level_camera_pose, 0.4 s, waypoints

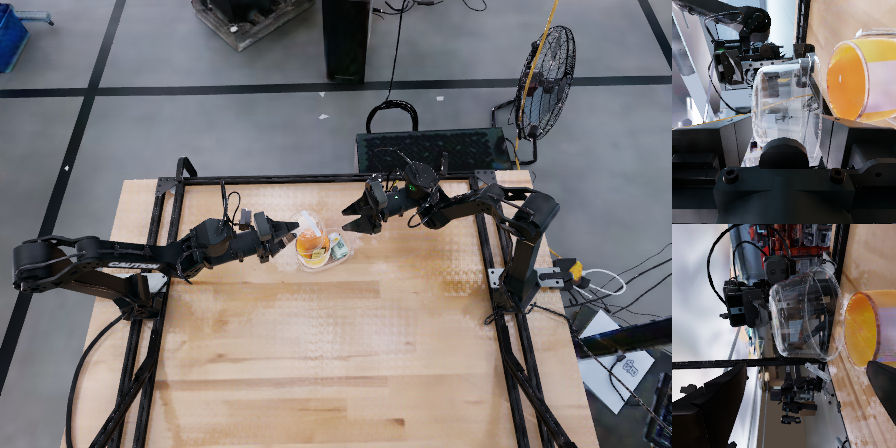R 18 823 372, -94 1 -35, 1 100 -1, 79. L -107 816 342, 91 18 37, -19 98 -2, 52. Camera 996, -1 91 40, 100 1 0
R505706343406501465501600499079 L473704336591518537481598498052

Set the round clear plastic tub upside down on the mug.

R505706343406501465502600499079 L475705334592514536486599497041
